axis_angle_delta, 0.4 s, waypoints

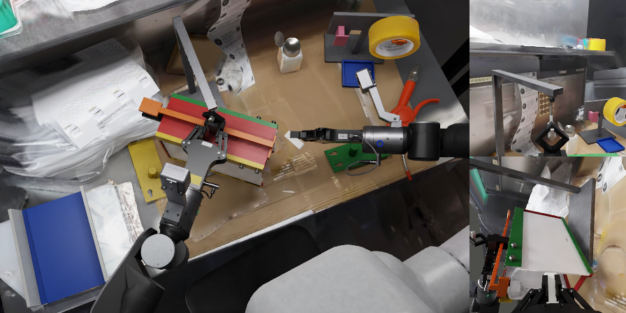R 343 -192 141, 56 79 -23, 3 -29 -96, 8. L 419 -40 231, 66 -75 -5, -75 -66 5, 22. Camera 135 75 1077, 24 -13 -96, -49 -87 0

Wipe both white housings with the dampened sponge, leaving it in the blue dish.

right position: -1.7 0.1 0.1; rotation: -0.83 -0.55 -0.03 4.9; gripper: 0.0
left position: 0.0 0.0 0.0; gripper: 0.0
